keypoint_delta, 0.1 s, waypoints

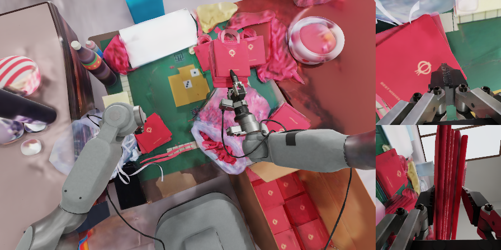R 166 608 330, -21 6 98, 13 -99 9, 36. L -205 741 161, -4 98 17, -21 -18 96, 0. Camera 859, 0 98 20, 100 0 0

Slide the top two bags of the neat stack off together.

R581498494505445505496516495 L500500501500500499500500499
